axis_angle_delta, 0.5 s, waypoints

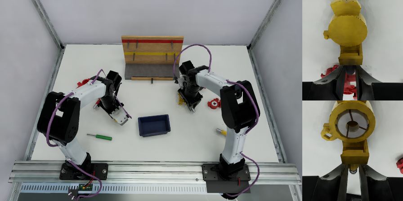R 309 -180 29, 5 3 -100, 50 -87 0, 17. L 295 225 35, 0 -4 -100, -72 69 -3, 17. Camera -174 16 938, 50 0 -87, 1 -100 0

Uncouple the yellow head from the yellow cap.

right position: -0.4 -0.6 -1.0; rotation: -0.53 0.85 0.07 2.1; gripper: 5.4
left position: -1.3 0.2 -1.9; rotation: 0.58 0.71 -0.38 2.5; gripper: 0.0
